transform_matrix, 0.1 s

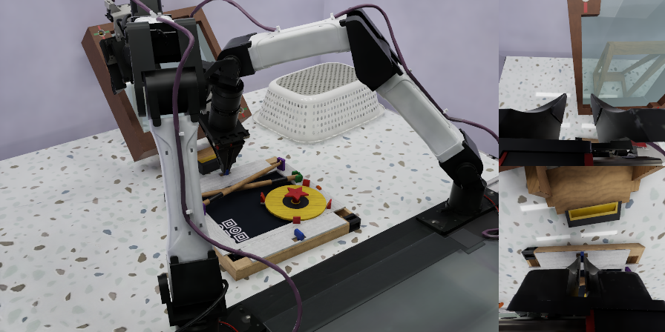R 364 26 51, 33 -3 -94, -8 -100 0, 7. L 546 149 202, 85 4 -52, 5 -100 0, 51. Camera -515 570 654, 71 -49 -51, -57 -82 0
right matrix: 0.940 -0.080 0.332 0.364 -0.076 -0.997 -0.026 0.026 0.333 0.000 -0.943 0.051; gripper: 0.007
left matrix: 0.518 0.050 0.854 0.546 0.029 -0.999 0.040 0.149 0.855 0.004 -0.519 0.202; gripper: 0.051

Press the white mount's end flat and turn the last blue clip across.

right matrix: 0.937 -0.080 0.341 0.366 -0.078 -0.997 -0.019 0.027 0.341 -0.009 -0.940 0.054
left matrix: 0.518 0.050 0.854 0.546 0.029 -0.999 0.041 0.149 0.855 0.003 -0.519 0.202; gripper: 0.052
